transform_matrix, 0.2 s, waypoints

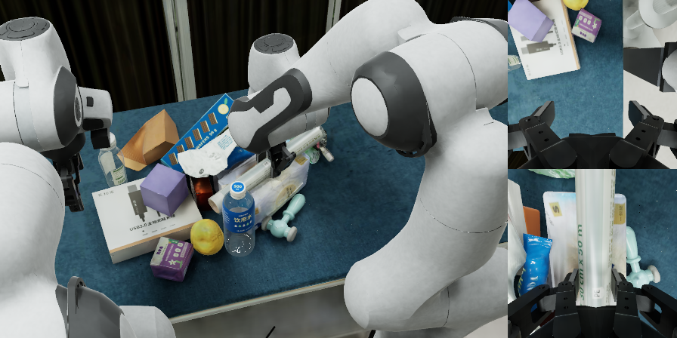R 451 -112 122, 0 1 -100, -87 -49 0, 35. L 323 252 306, -3 0 -100, -100 2 3, 85. Camera -374 90 1158, 62 -13 -78, -20 -98 0
right matrix: 0.493 -0.870 -0.002 0.451 -0.870 -0.493 0.009 -0.112 -0.009 -0.003 -1.000 0.122; gripper: 0.035
left matrix: -0.021 -0.999 -0.031 0.323 -1.000 0.021 0.003 0.252 -0.003 0.031 -1.000 0.306; gripper: 0.085

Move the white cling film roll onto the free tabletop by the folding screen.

right matrix: 0.502 -0.865 0.004 0.466 -0.865 -0.502 -0.006 -0.122 0.007 0.000 -1.000 0.155; gripper: 0.000
